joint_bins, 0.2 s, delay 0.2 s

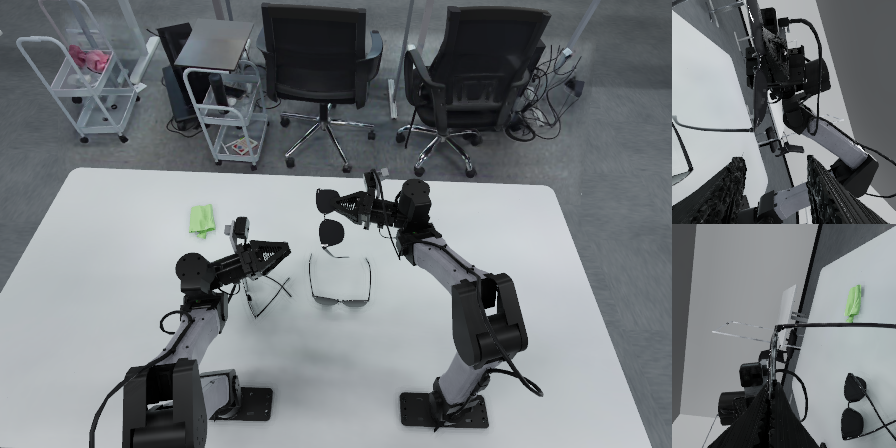R joints 16 101 64 33 -61 75, 399 19 263, 22 97 -4, 19 -8 -98, 2. L joints 9 68 23 58 74 -86, 276 126 255, 40 -91 7, -28 -6 96, 40. Camera -96 19 936, 54 0 -84, 3 -100 2

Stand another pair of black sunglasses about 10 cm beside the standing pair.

130 128 126 135 128 136 0 128 128 128 129 128 127 108
